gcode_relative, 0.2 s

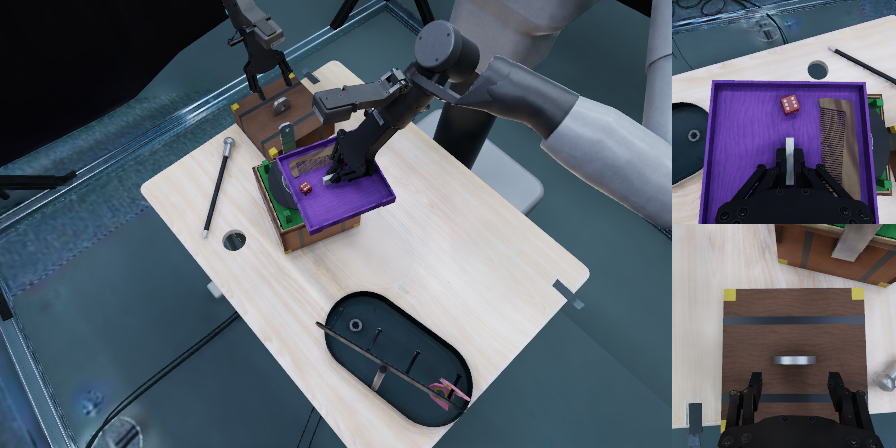R 352 -286 119, 4 50 -87, 100 -8 0, 61. L 459 28 240, 61 -20 -76, -31 -95 -1, 7. Camera 731 332 879, -30 -33 -90, -74 67 0

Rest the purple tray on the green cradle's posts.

T1 G91 G1 X0.0 Y0.0 Z0.0 A0.0 B0.0 C0.0 S62.4
T2 G91 G1 X0.3 Y-25.6 Z-4.3 A-0.3 B0.3 C-0.1 S0.0
